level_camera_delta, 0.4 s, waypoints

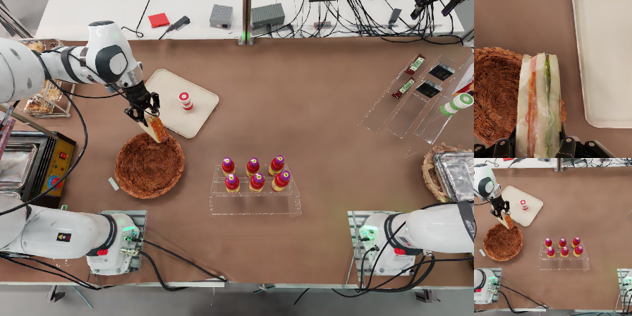R -358 768 420, 6 94 -34, 61 24 75, 45. Camera 932, -2 95 32, 100 2 0

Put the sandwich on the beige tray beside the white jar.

R509546653499520501460
